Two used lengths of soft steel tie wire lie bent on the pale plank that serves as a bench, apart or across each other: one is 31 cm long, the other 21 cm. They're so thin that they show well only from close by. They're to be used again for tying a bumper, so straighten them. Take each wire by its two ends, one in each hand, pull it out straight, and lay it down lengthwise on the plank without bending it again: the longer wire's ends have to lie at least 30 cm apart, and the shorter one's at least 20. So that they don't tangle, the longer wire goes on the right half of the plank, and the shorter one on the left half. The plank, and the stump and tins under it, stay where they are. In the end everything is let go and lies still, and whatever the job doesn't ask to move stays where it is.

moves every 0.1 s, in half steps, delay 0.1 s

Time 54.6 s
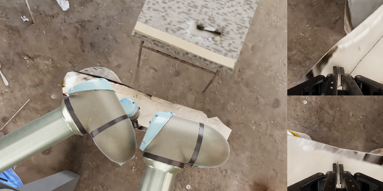C581 R523884274496600500400496507006 L489885285506600497471505596008

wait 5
R500500500500500500493 L500502500500500500493
R500500500500502500493 L500502500500500500493
R500500500500500500493 L500500500500500500493
hold
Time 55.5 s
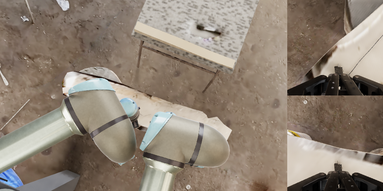C581 R523884274496600500400496508000 L489885285506600497471504596001

hold
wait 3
R500496500 L499494498
R500490500 L499490498
R502488499500486500499 L498488501500506500500
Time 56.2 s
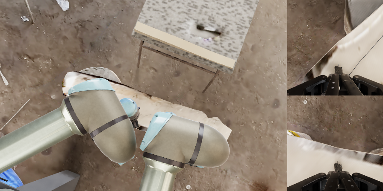C581 R523884274496600500400496507000 L489885284506600497471505596001

R505486502502470499499 L500486504502514499500
R505490502502460499499 L498488505503520501500
R507488501502460499499 L498488505503522501500
R507488501501460497499 L498488505501520502500
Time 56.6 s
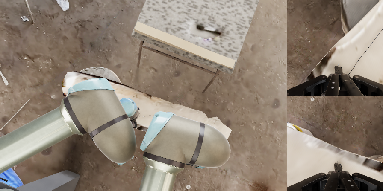C581 R523882274496600500401496490000 L488883285505600497479504598001

R506488499499458498499 L498486505501520502500
R507490501501458497499 L498486505503520501500
R504490500500460500499 L498488505503522501500
R507488501502460499499 L498488505503522501500
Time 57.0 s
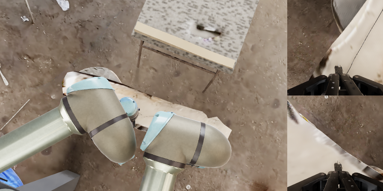C581 R524881273497600499407497465000 L487881285504600498492503600001

R507488501502460499499 L498488505501520502500
R507488501501458497499 L498488505503520501500
R507490501501460497499 L498488505503520501500
R507488501501460497499 L498488505503522501500
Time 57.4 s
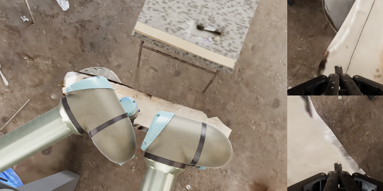C581 R525879273499600499420498439000 L486880286502600498507501600001

R504490500502460499499 L500486504501522502500
R506488499502458499499 L498486505501520502500
R507488501500458500499 L498486505501520502500
R507488501499460498499 L498488505502520499500
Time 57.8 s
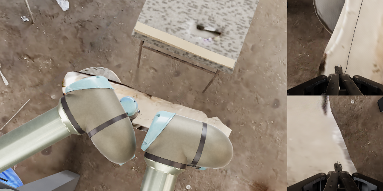C581 R525878272499600499436499423000 L486878286501600499518501598001

R507488501501460497499 L498488505502522499500
R506490499501460497499 L499488507503520501500
R504488500502458499499 L499488507503520501500
R505492502500474500499 L500492504501512502500
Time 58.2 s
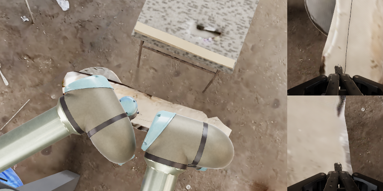C581 R526877272500600499458499409000 L485877287500600500531500595001

R503494501500488500499 L501494502500506500500
R504496503 L502496504
R504496505 L502496504
R504496505 L502496504
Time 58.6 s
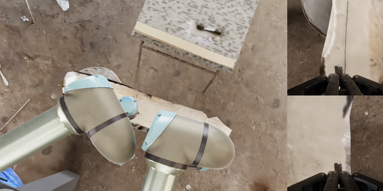C581 R526876271500600499466499406000 L485876287500600500535500594001

R504498503 L504496503
R502498504
hold
hold
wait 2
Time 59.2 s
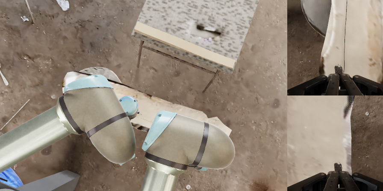C581 R526876272501600499466499406000 L485876287500600500535500594001

hold
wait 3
R490500507 L490500507
R480500514 L480500514
R474500520 L472500520
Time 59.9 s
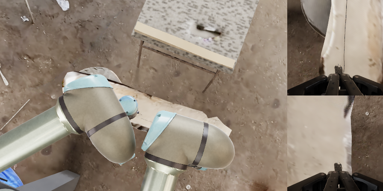C581 R526876273501600499466499406000 L484876288500600500535500594001

R474500520 L475500521
R474500520 L475500521
R475500521 L475500521
R477500520 L476500519
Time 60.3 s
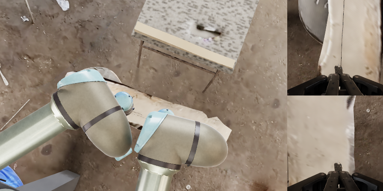C581 R521876276500600499466499406000 L480876292500600500535500594001

R477500520 L476500519
R476500519 L474500520
R474500520 L473500522
R474500520 L475500521
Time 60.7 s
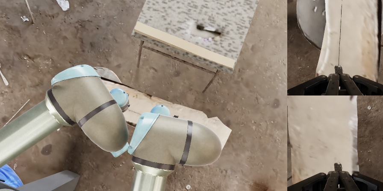C581 R516876280500600499466499406000 L475876296500600500535500594001

R474500520 L475500521
R474500520 L474502520
R476502519 L474502520
R476502519 L474502520
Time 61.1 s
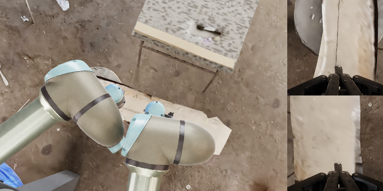C581 R512876283500600499466499406000 L471876299500600500535500594001

R476504519 L474502520
R473504518 L474504520
R473506518 L474504520
R474506515 L472506520
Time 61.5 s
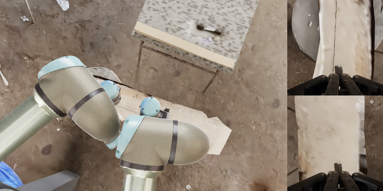C581 R507876288501600499466499406000 L466876303500600500535500594001

R473508513 L471506519
R475508512 L473508518
R475510512 L475510517
R478512513 L475514517
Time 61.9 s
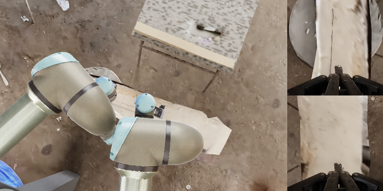C581 R503876291501600499466499406000 L462876306500600500535500594001

R476514514 L472516516
R476516514 L472516516
R475516512 L472516516
R475516512 L473514518
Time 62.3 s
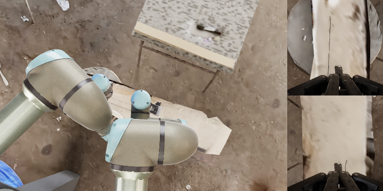C581 R498878295501600499466499406000 L457878310500600500535500594001

R477514511 L474514515
R485510505 L482510509
R487508504 L486510507
R487508504 L485508510
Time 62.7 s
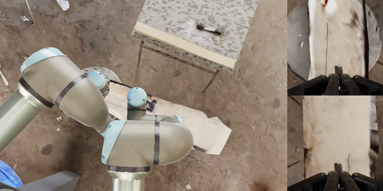C581 R495879297501600499466499406000 L454880313500600500535500594001

R482510509 L479510512
R486510507 L480508510
R486510507 L482508509
R487508504 L486508507
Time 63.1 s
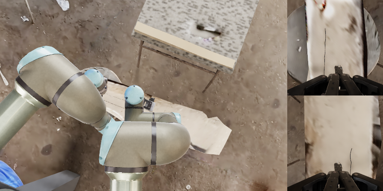C581 R492880300501600499466499406000 L451881315500600500535500594001

R487508502 L486508507
R489508501 L487508506
R492508502 L487506506
R492508502 L488506504
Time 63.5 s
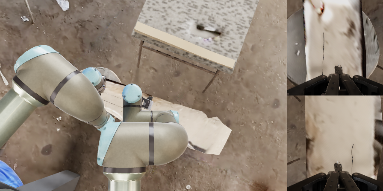C581 R490881301501600499466499406000 L449881317500600500535500594001

R492506502 L490506503
R493506499 L490506503
R493506499 L492506502
R495508498 L492506502
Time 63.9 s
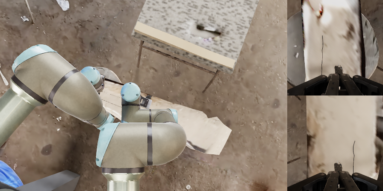C581 R488881302501600499466499406000 L448882318500600500535500594001

R495508498 L492506502
R496506497 L492506502
R495506498 L494506501
R495506498 L494506501
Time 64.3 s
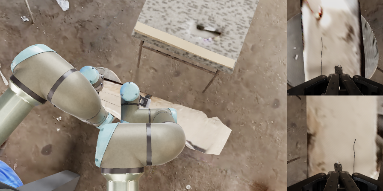C581 R488881303501600499466499406000 L447882318500600500535500594001

R495506498 L494504501
R500508496 L493506499
R502508495 L495506498
R504510494 L495508498
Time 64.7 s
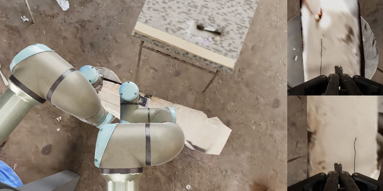C581 R487882303501600499466499406000 L446882319500600500535500594001

R504508494 L496506500
R504508494 L497508499
R504508494 L495508498
R505510493 L494508496
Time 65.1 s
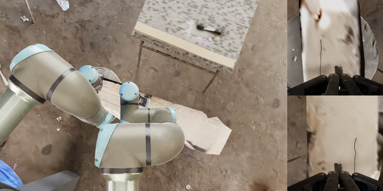C581 R487882303500600499466499406000 L446883319500600500535500594001

R505510493 L495506498
R505506496 L495506498
R503504496 L496506497
R504504498 L496504497
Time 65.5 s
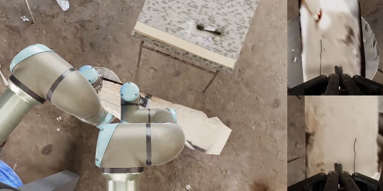C581 R487883303500600499466499406000 L445883319500600500535500594001

R502502499 L497504499
hold
hold
hold
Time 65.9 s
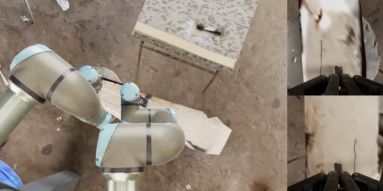C581 R488883303501600499466499406000 L445884319500600500535500594001

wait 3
R500502500
L500502500
R500504500
L500504500
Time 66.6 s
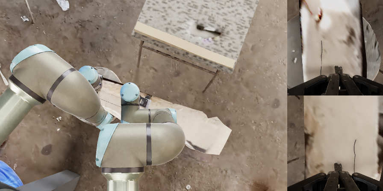C581 R488883302501600499466499406000 L445884319500600500535500594001

R500504500
L500504500
R500504500
L500504500
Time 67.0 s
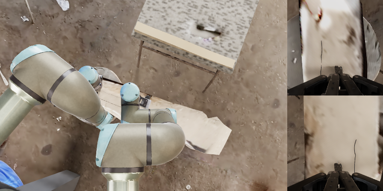C581 R488884303501600499466499406000 L445885319500600500535500594001

R500504500
R500504500 L500504500
R500504500
R500500500 L500500500
L500500500
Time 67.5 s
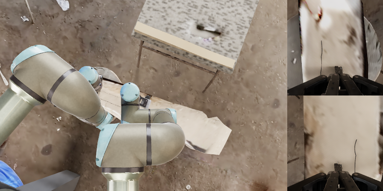C581 R488884302501600499466499406000 L445885319500600500535500594001

R500498500
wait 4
R500496500 L500498500
R500492500 L500494500
R500492500 L500494500
R500494504 L501494502
R500494504 L502496504
R500494504 L502496504
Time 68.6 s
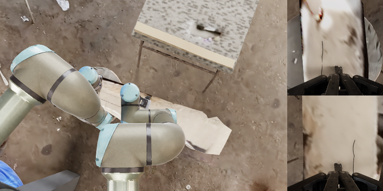C581 R488884302501600498466499406000 L445885318500600500535500594001

R500494504500500500514 L503496501500500500514
R500496504500500500506 L500496500500500500507
R500494504500500500514 L500496500500500500515
R501492502 L500494500
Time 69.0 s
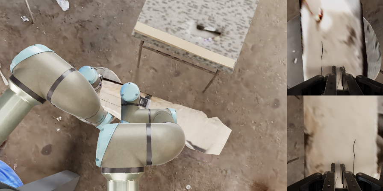C581 R488883302501600498466499406010 L445884318500600500535500594010

R500476500500500500508 L500478500500500500507
R500462500 L500462500
R505450491500500500540 L492450497500500500540
R509452482500500500540 L482450495500500500540
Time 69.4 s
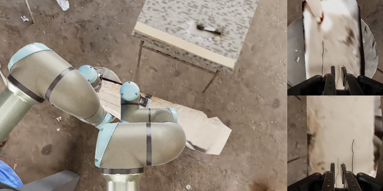C581 R488877302501600498466499406015 L445879318500600500535500594016

R519436466502502499540 L464432491500502500540
R524418459503502501540 L454414489500502500540
R530404452503502501540 L446400486500502500540
R528404453501502502532 L447402488500502500538
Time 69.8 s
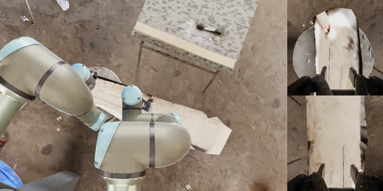C581 R491866296500600499465500407062 L438867317500600500536500593056

R523422462500502500519 L457420490500502500526
R516440470500502500506 L467438492500502500515
R508470485 L483468497
R504488494 L493486499
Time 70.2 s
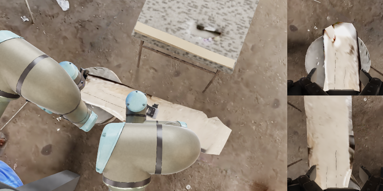C581 R495853289500600500463500407087 L431853315500600500537500593088

hold
hold
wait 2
R502512499500500500460 L500514500500500500460
R502524499500502500460 L500526500500498500460
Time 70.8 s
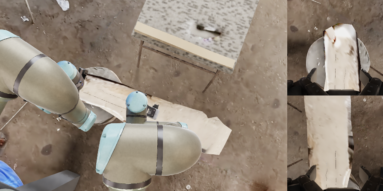C581 R495852289500600500463500407087 L430852315500600500537500593088

R500534500498502501460 L499536498498498501460
R500528500498502501460 L498526496498498501460
R499528498498502501477 L498526496498498501471
R501530497498502501483 L498530496498498501483
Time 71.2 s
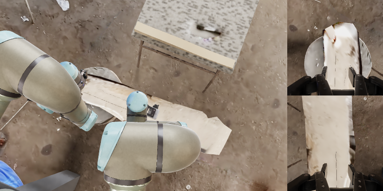C581 R495857290500600499463499407040 L431857315500600499536501593043

R499534498 L499536498498498501491
R499534498 L498536496
R499536498498502501500 L498536496
R497536499 L498536496
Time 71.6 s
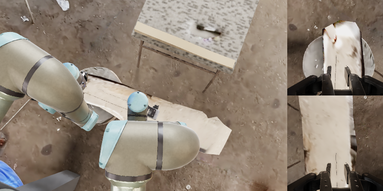C581 R495862290499600499462499408029 L431862315499600499535502594030

R499532498 L499532498498498501500
R499530498498502501500 L498530496
R499530498 L498530496
R499532498498504501500 L498532496498498501500
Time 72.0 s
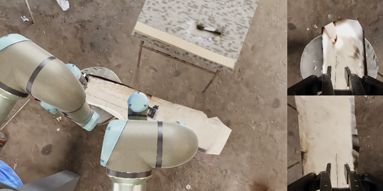C581 R495867290499600498461498408029 L431867315499600498534502594030

R498530496 L499530498
R499526498 L498528496
R499522498497502499500 L498524496
R499520498 L498522496498498501500
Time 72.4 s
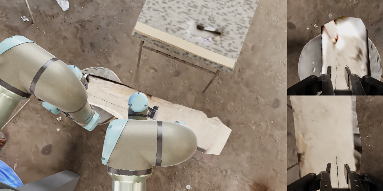C581 R495873290499600498459497409029 L431873315499600498533503594030

R499520498 L499520498
R498520496 L498518496
R499516498 L498516496
R498512496 L498514496
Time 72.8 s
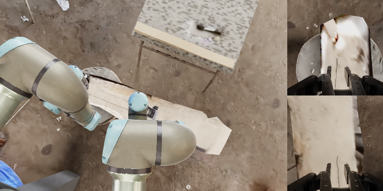C581 R495876290499600497459497409029 L431876315499600497533503594030

R498512496498502501500 L498514496
R499512498 L499512498
R499512498 L498512496
R498510496 L499512498
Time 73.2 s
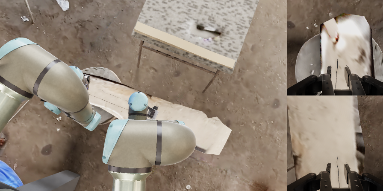C581 R495877291499600497458496409029 L431877315499600497533503595030

R498510496 L498512496498498501500
R498510496 L499510498
R499510498 L498508496
R498508496 L498508496
